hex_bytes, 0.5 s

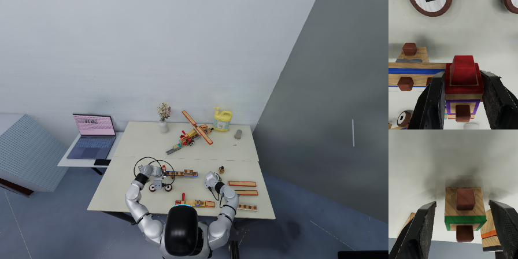R 170 1048 410, 43 88 23, -46 0 89, 51. L -223 966 408, 2 96 27, -100 1 2, 31. Camera 1066, 0 76 65, 100 1 0

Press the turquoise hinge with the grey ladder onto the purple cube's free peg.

7797F05F48248167DE601800800800800800800FFF
